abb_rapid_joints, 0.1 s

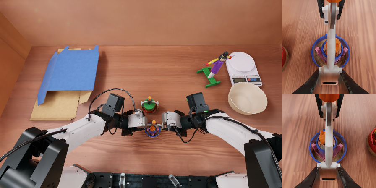R joints 16 92 37 -20 -47 -70, 227 -64 63, -1 74 -67, 100 2 1, 22. L joints -23 91 35 -11 43 58, 226 36 64, 1 -74 -67, -100 -1 -1, 22. Camera 49 6 752, 44 5 -90, 3 -100 -4
T_ROB_R: MoveAbsJ [15.7,91.7,36.7,-19.9,-46.6,-69.6], vmax, fine, tool0;
T_ROB_R: g_MoveTo 22.0;
T_ROB_L: MoveAbsJ [-22.8,90.7,35.2,-11.0,43.0,58.1], vmax, fine, tool0;
T_ROB_L: g_MoveTo 22.0;

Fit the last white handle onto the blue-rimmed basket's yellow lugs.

T_ROB_R: MoveAbsJ [16.3,91.9,36.7,-20.0,-45.1,-68.6], vmax, fine, tool0;
T_ROB_R: g_MoveTo 11.4;
T_ROB_L: MoveAbsJ [-22.8,91.1,35.0,-10.9,42.1,57.8], vmax, fine, tool0;
T_ROB_L: g_MoveTo 11.2;
